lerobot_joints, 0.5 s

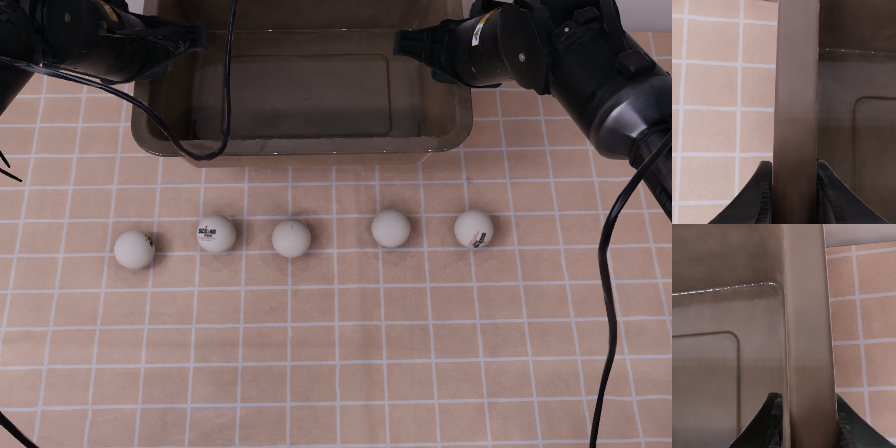R joints 22 121 -101 -1 42 23, 515 -107 134, 50 19 -85, 3 -98 -20, 14. L joints -11 116 -96 -6 44 -15, 506 177 138, 47 -13 -87, 5 -98 18, 15. Camera 91 -8 709, 40 1 -92, 3 -100 0
{"right_j1.pos": 21.6, "right_j2.pos": 120.6, "right_j3.pos": -101.4, "right_j4.pos": -1.3, "right_j5.pos": 42.3, "right_j6.pos": 22.6, "right_grip.pos": 14, "left_j1.pos": -11.2, "left_j2.pos": 116.3, "left_j3.pos": -95.6, "left_j4.pos": -5.5, "left_j5.pos": 43.8, "left_j6.pos": -15.5, "left_grip.pos": 15}

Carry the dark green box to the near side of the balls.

{"right_j1.pos": 24.6, "right_j2.pos": 105.6, "right_j3.pos": -76.0, "right_j4.pos": -5.1, "right_j5.pos": 32.0, "right_j6.pos": 28.2, "right_grip.pos": 0, "left_j1.pos": -15.3, "left_j2.pos": 102.1, "left_j3.pos": -72.8, "left_j4.pos": -3.0, "left_j5.pos": 35.0, "left_j6.pos": -20.7, "left_grip.pos": 0}
